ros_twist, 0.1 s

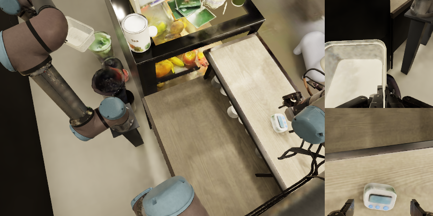R 591 -84 396, 8 3 -100, 21 98 5, 87. L -122 847 162, 44 -42 -79, -78 -62 -11, 4. Camera 94 -59 1056, 14 30 -94, 91 -42 0

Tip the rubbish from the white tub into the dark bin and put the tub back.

right_twist: {linear: {x: 0.000, y: 0.000, z: 0.000}, angular: {x: 0.00, y: 0.00, z: 0.00}}
right_gripper: {position: 0.088}
left_twist: {linear: {x: 0.101, y: -0.139, z: 0.242}, angular: {x: 0.04, y: 0.00, z: 0.40}}
left_gripper: {position: 0.000}
